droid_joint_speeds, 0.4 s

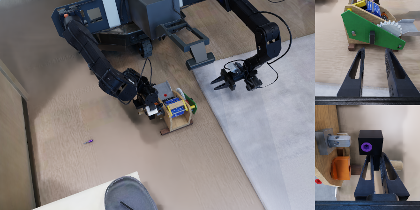R joints 39 104 -36 -66 -38 1, 256 -150 101, 26 0 -97, -1 -100 0, 10. L joints 3 107 -63 -11 -83 104, 274 189 156, -1 -98 -17, -100 1 0, 26. Camera 806 -337 1129, -47 20 -86, 39 92 0

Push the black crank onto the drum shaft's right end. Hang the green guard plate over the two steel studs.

[0.02, 0.00, -0.01, 0.00, -0.02, 0.00, 1.00, 0.00, 0.00, 0.00, 0.00, 0.00, 0.00, 0.70]
